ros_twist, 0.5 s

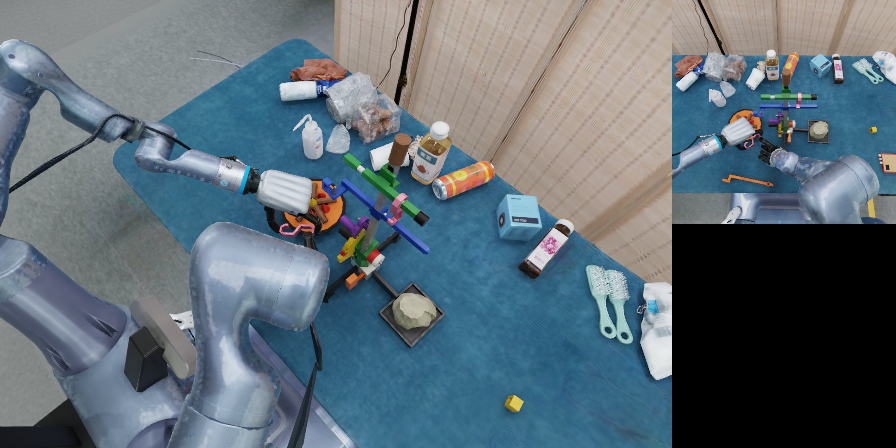R 389 83 99, 77 63 -12, -1 -19 -98, 10, tips -6 98 108, -20 112 139, -24 79 88, -41 80 80, -57 82 66. L 376 114 102, -20 -34 -92, 65 -75 13, 77, tips 4 84 137, 18 147 151, 19 78 80, 37 82 73, 54 83 64. Camera 181 -221 850, 32 34 -89, 73 -68 0

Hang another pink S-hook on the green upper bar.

right_twist: {linear: {x: 0.001, y: 0.000, z: 0.000}, angular: {x: 0.00, y: 0.00, z: 0.00}}
right_gripper: {position: 0.000}
right_thumb: {thumb_x: 0.000, thumb_y: 0.000, thumb_z: 0.000}
right_index: {index_x: 0.000, index_y: 0.000, index_z: 0.000}
right_middle: {middle_x: 0.000, middle_y: 0.000, middle_z: 0.000}
right_ring: {ring_x: 0.000, ring_y: 0.000, ring_z: 0.000}
right_little: {little_x: 0.000, little_y: 0.000, little_z: 0.000}
left_twist: {linear: {x: -0.001, y: 0.004, z: 0.004}, angular: {x: 0.01, y: 0.01, z: 0.00}}
left_gripper: {position: 0.096}
left_thumb: {thumb_x: 0.000, thumb_y: -0.002, thumb_z: 0.002}
left_index: {index_x: -0.001, index_y: 0.011, index_z: -0.001}
left_middle: {middle_x: 0.000, middle_y: 0.000, middle_z: 0.000}
left_ring: {ring_x: 0.000, ring_y: 0.000, ring_z: 0.000}
left_little: {little_x: 0.000, little_y: 0.000, little_z: 0.000}
